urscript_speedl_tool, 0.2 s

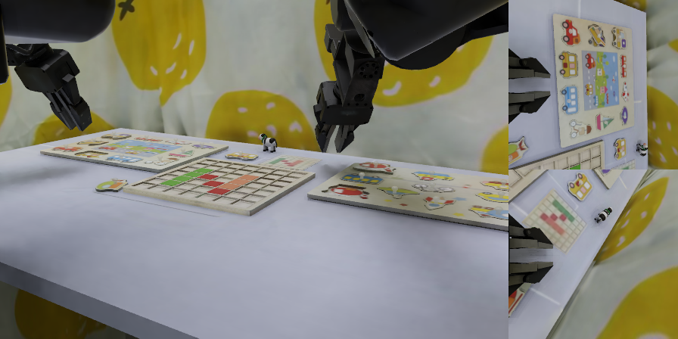R 138 173 853, -8 78 62, 99 2 10, 20. L -304 131 838, 26 87 43, 85 0 -52, 20. Camera 218, 0 25 97, 100 0 0

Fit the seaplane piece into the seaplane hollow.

speedl(in_tool([-0.102, 0.108, -0.090, 0.03, -0.24, -0.13]), a=5) # right
rq_move(203) # right
speedl(in_tool([0.000, 0.000, 0.000, 0.00, 0.00, 0.00]), a=5) # left
rq_move(203) # left
